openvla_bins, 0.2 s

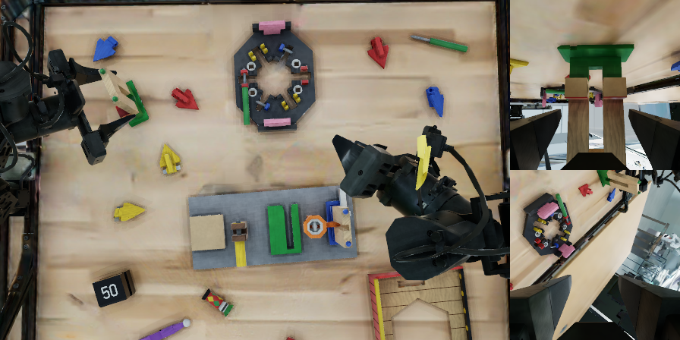R 123 -30 614, -60 -56 57, -64 -10 -76, 49. L -232 -125 812, 80 -34 49, -41 -91 6, 78. Camera 870, -3 -5 -100

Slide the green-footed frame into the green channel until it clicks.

128 128 128 128 128 128 158 130 127 129 128 128 128 248
